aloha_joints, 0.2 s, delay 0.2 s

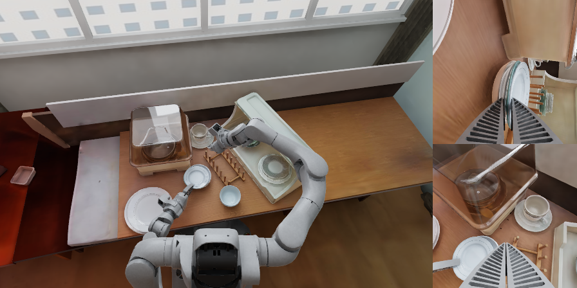R joints 17 -40 -79 -100 110 -65 -25, 576 26 251, 35 41 -85, 76 -65 0, 0. L joints 110 -3 -11 -128 -94 36 25, 434 125 57, 81 -38 -46, 42 -19 89, 12. Camera -164 23 1414, 55 -2 -84, 0 -100 3
[1.924, -0.055, -0.191, -2.241, -1.632, 0.622, 0.440, 0.10, 0.295, -0.696, -1.382, -1.747, 1.925, -1.136, -0.435, 0.00]

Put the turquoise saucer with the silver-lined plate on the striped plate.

[1.926, -0.055, -0.191, -2.243, -1.632, 0.621, 0.436, 0.23, 0.295, -0.696, -1.382, -1.747, 1.925, -1.136, -0.435, 0.00]
